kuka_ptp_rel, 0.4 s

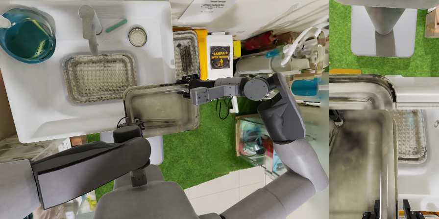R joints 65 73 -73 -105 33 14 66, 369 -178 131, 1 61 -80, 100 7 7, 35. L joints -121 17 123 -120 -22 2 -57, 242 13 117, -3 -1 -100, -8 100 -1, 35. Camera 397 20 738, -17 -21 -96, -4 -97 22

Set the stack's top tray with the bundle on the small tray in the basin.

R: PTP_REL {A1 3.65, A2 -0.03, A3 -4.83, A4 -0.04, A5 0.99, A6 -0.64, A7 -1.51}
R: GRIP(34.9)
L: PTP_REL {A1 0.40, A2 -0.21, A3 0.33, A4 0.20, A5 0.41, A6 0.04, A7 0.32}
L: GRIP(33.6)
